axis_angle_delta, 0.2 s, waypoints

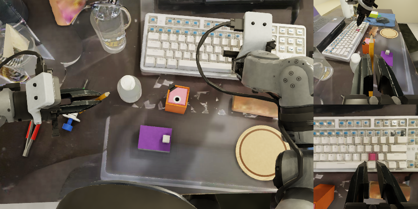R 370 -136 77, 47 2 -88, 5 -100 0, 15. L 230 126 151, 30 -90 -30, -95 -32 -1, 7. Camera 100 0 729, 23 3 -97, 14 -99 0

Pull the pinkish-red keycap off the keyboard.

right position: 0.1 0.0 -0.3; rotation: 0.77 0.49 0.40 0.3; gripper: 1.4
left position: 0.0 0.0 0.0; rotation: 0.08 0.26 -0.96 0.2; gripper: 0.0
